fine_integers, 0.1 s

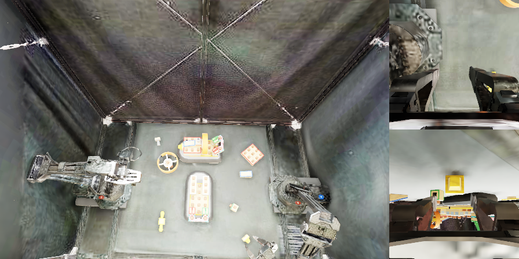R -233 -246 47, 66 55 -51, -64 77 1, 52. L -2 334 200, 0 -1 -100, 0 -100 1, 45. Camera -219 19 1228, 44 2 -90, 3 -100 0
-23320,-24586,4731,-7263,20061,4211,5246,-152,33368,20025,31318,-62,-36,4525

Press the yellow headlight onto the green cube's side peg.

-23064,-24447,4057,-7263,20061,4211,5300,-132,33379,20007,31318,-68,-36,4594
